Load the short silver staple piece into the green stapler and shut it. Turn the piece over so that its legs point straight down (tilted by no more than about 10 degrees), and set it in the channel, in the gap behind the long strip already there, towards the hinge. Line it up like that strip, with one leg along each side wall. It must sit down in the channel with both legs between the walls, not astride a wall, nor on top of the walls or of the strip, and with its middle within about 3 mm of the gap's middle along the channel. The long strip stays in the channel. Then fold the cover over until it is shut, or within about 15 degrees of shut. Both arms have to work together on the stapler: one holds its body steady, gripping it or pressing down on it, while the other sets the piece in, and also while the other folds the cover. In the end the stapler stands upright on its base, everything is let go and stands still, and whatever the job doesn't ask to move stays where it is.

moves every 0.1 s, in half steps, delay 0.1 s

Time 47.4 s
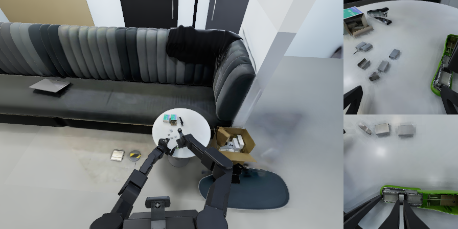C552 R513805413475594523591515540004e571733345 L497808420556542572578505437099e427773322

R506504505
R508506506
R506504505
R505504504
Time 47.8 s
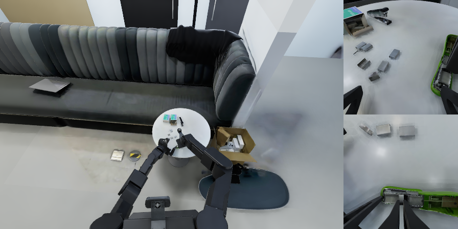C552 R513805414475594523590515540004e570733345 L497808420556542572578505437099e427773322

R505504502
R505504502
R505504502
R505502502
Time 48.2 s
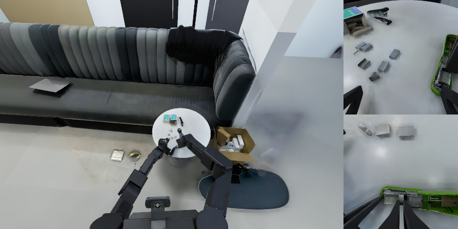C552 R514806414475594523591514540004e570733345 L497808420556542572578505437099e427773322

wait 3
R499498502
R499500502
hold
R501500503
R502500501500500500514
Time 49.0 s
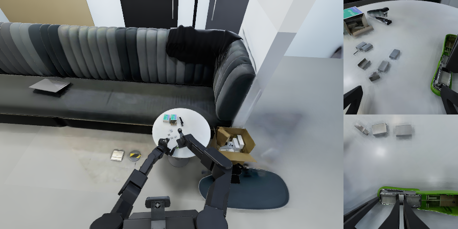C552 R514806414475594523591514539004e570734345 L497808420556542572578505437099e427773322

R502500501500500500505
hold
R505502502
R504500502
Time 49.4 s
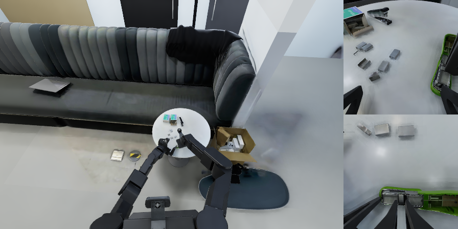C552 R514806414475594523590514540009e570733345 L497808420556542572578505437099e427773322

hold
R504500502
R504500502
R504502502
R510484502
R518466504
R534458511503502497509
R553452524506500496509
R560456533509500491513
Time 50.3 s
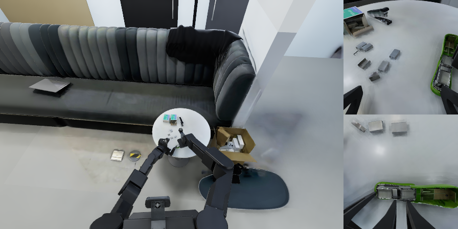C552 R519803414477595522591513540016e572732345 L497808420556542572578505437099e427773322

R556468536512500488508
R549480528510500487505
R548486524508502488500
R531484518505502494500
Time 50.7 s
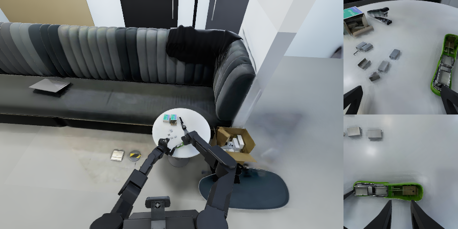C552 R526801419484595527591503541024e574729345 L497808420556542572578505437099e427773322

R523486521
R521490522503500497500
R521492522
R509494515e497504501
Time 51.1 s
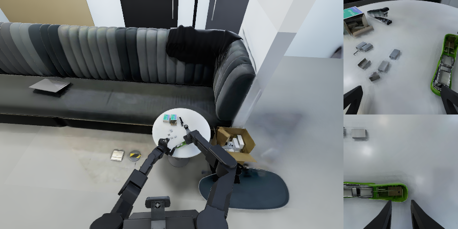C552 R531802421487595528592501540024e574728345 L497808420556542572578505437099e427773322

R498498510e496508500
R489502504
R494514499
R496512498
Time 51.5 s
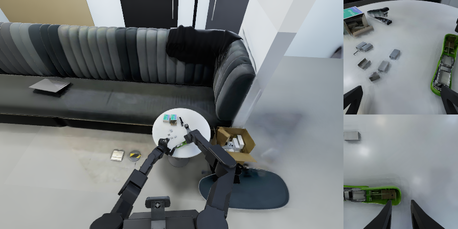C552 R531802422488595529591499541024e573728345 L497808420556542572578505437099e427773322

R497504501
R497498501
R497496503
R497496503
R495496502
R497498501
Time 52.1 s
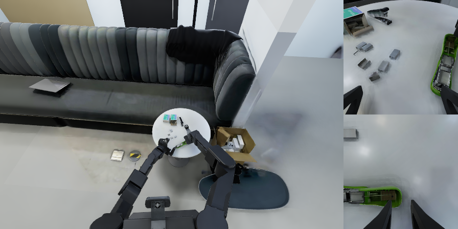C552 R531803422488595529591500541024e573729345 L497808420556542572578505437099e427773322

R497498501
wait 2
R496504498
R495506498498504499500
R496510500
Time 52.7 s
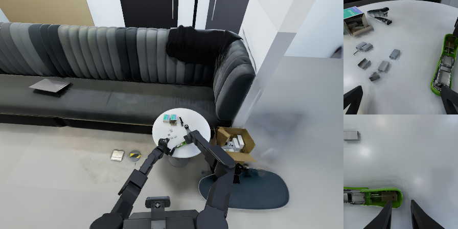C552 R531804422488595529592500540024e573730345 L497808420556542572578505437099e427773322

R495510502
R501512503
R505514504
R503508503500500500495
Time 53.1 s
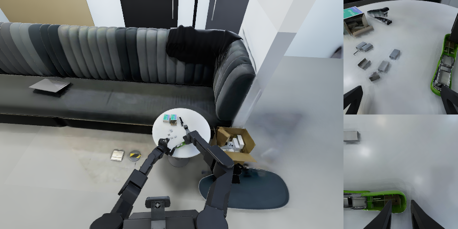C552 R530806422488595529592500539024e571730346 L497808420556542572578505437099e427773322

R502504501500500500495
R504500500500500500492
R504500500500500500492
R504502500500500500493
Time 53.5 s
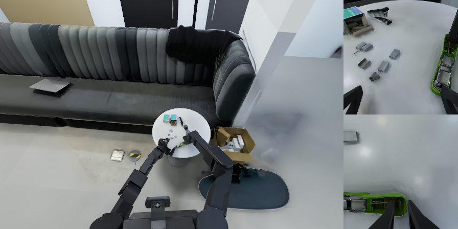C552 R529806423487595529592500540013e571731346 L497808420556542572578505437099e427773322

R504500500500500500495
R503500499500500500495
R501500498500500500495
R498500499500500500495
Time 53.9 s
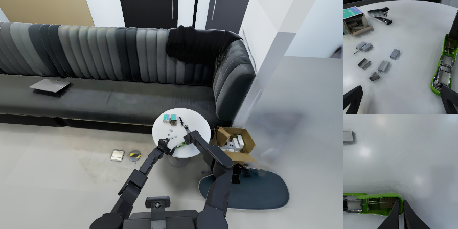C552 R531806423488595529592500539003e571731346 L497808420556542572578505437099e427773322

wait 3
R496500498500500500506
hold
R496500498
R496500498
hold
R496500498
hold
R496488500506498487500
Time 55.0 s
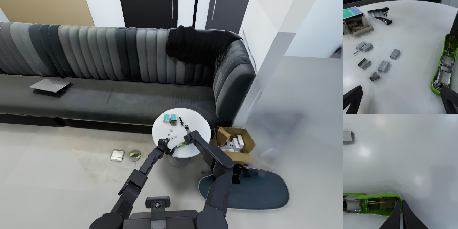C552 R531806423488595529592500539003e571731346 L497808420556542572578505437099e427773322

R494476504511498474500
R488470503515496472500
R486472502514496469500
R486474502514496469500
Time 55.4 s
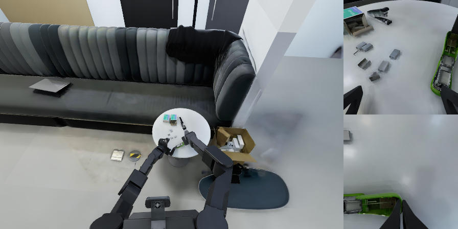C552 R530803422506593537590479537003e569730347 L497808420556542572578505437099e427773322

R485474504514496469500
R484476502514496469500
R484476502514498469500
R482476501514498469500
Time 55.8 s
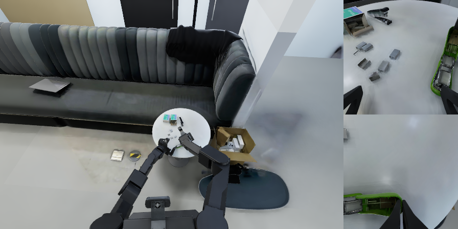C552 R529800422527585545583456534003e564728349 L497808420556542572578505437099e427773322

R481478503514496469500
R483478503514496469500e459498512
R483478503515498467500e456498511
R489488504509500484514
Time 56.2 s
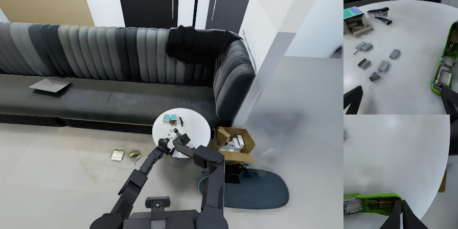C552 R527797421545572553571435529003e557728351 L497808420556542572578505437099e427773322

R495492506502498495510
R503492508501502498506
R509492509
R509492509
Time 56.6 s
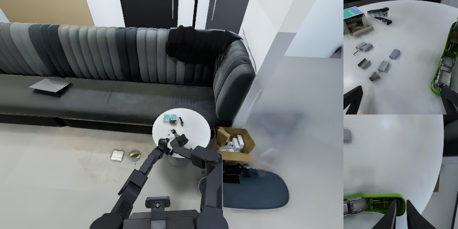C552 R525797421545571554569434530012e555728352 L497808420556542572578505437099e427773322

R509492509
R507492508
R507492510
R507492508
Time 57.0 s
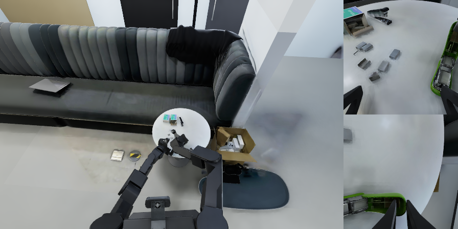C552 R525797421545571554569434529012e555728352 L497808420556542572578505437099e427773322

R506494505
R504498502
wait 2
R502492496
R500486489
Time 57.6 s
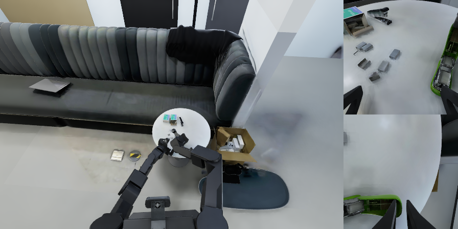C552 R526796421546571553569433529012e555727352 L497808420556542572578505437099e427773322

R495478491500498504500
R493476490498496510500
R504478500492498523496
R512478508487500534500
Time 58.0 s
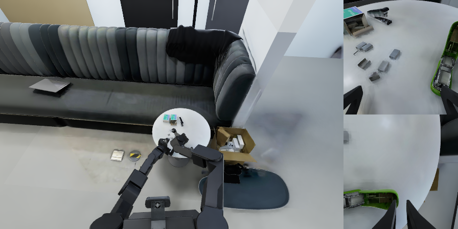C552 R525794420541576551572439532011e559725351 L497808420556542572578505437099e427773322

R525484513488502536495
R528498510488502536500
R530510507486504536495
R531516509486504536500
